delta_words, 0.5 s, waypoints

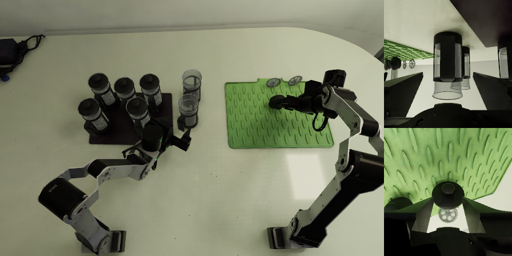R 349 777 453, -30 84 44, -94 -34 1, 47. L -55 769 378, 45 43 78, -87 0 50, 87. Camera 867, -1 91 42, 100 1 0

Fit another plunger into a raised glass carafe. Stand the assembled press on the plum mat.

R left 17 down 47 away 21 tipaway 0 open 2 L right 36 down 32 away 61 tipaway 0 open 1
